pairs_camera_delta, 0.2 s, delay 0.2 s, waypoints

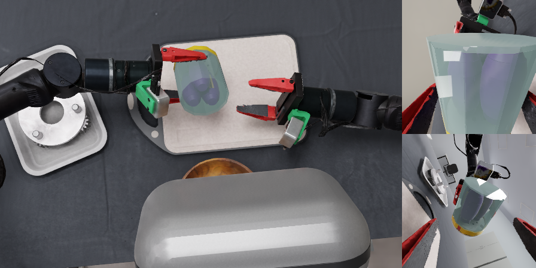R 90 -72 918, -99 -8 -13, 15 -43 -89, 91. L -12 -105 912, 97 -1 25, -17 72 68, 85. Camera 1038, 0 -17 -99

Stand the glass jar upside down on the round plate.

R: position x=+0 y=-7 z=-8 rotation rx=+16.1 ry=+2.2 rz=-4.5 grip=-1 | L: position x=-134 y=+15 z=-8 rotation rx=-20.7 ry=+4.3 rz=-17.8 grip=-25
